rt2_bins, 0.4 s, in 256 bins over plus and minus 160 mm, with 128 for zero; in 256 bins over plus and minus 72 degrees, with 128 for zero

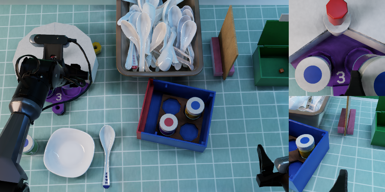R 226 -254 191, 87 16 -48, 18 -98 1, 70. L 430 237 130, 37 -2 -93, -5 -100 0, 47. Camera 53 40 1034, 33 0 -94, -1 -100 0

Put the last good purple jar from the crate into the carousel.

0 128 128 128 128 128 128 75 129 128 101 128 128 128 251
